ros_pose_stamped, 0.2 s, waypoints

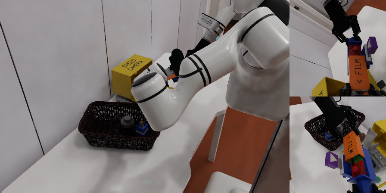R 292 -154 186, 34 55 -77, 90 -44 9, 28. L 340 -18 192, 29 -81 -51, -59 27 -76, 39. Camera -50 783 731, 42 -70 -58, -86 -51 0
right_pose: {position: {x: 0.2918, y: -0.1538, z: 0.1856}, orientation: {x: -0.789, y: -0.511, z: -0.310, w: 0.145}}
right_gripper: {position: 0.0280}
left_pose: {position: {x: 0.3400, y: -0.0178, z: 0.1917}, orientation: {x: 0.351, y: -0.795, z: 0.494, w: 0.036}}
left_gripper: {position: 0.0388}

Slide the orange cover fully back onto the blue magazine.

right_pose: {position: {x: 0.2916, y: -0.1539, z: 0.1855}, orientation: {x: -0.788, y: -0.511, z: -0.310, w: 0.145}}
right_gripper: {position: 0.0000}
left_pose: {position: {x: 0.3383, y: -0.0237, z: 0.1928}, orientation: {x: 0.347, y: -0.797, z: 0.493, w: 0.033}}
left_gripper: {position: 0.0000}
